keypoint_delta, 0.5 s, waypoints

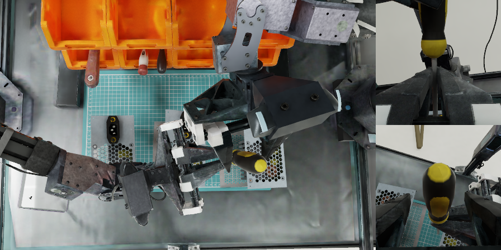R 89 462 32, 12 70 -71, -95 -13 -29, 55. L 75 534 37, 96 -20 21, 25 23 -94, 3. Camera 806, 2 99 16, 100 -2 0

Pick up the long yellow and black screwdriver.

R516474464476550567468548564 L500500500499499504501501496
